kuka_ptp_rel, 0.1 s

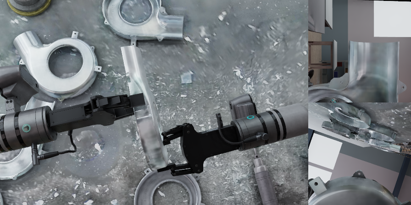R joints 18 113 -93 -58 -64 -91 231, 254 11 208, -5 100 4, -94 -4 -35, 37. L joints -30 -109 66 58 68 102 -182, 324 39 311, -1 -100 9, 0 9 100, 26. Camera 124 55 948, 29 -6 -95, -22 -98 0

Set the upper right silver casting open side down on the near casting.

R: PTP_REL {A1 0.52, A2 -0.59, A3 -0.06, A4 -0.23, A5 -0.43, A6 -0.07, A7 -0.02}
R: GRIP(0.0)
L: PTP_REL {A1 -0.18, A2 2.67, A3 -0.88, A4 -3.22, A5 -1.11, A6 2.77, A7 1.16}
L: GRIP(28.1)
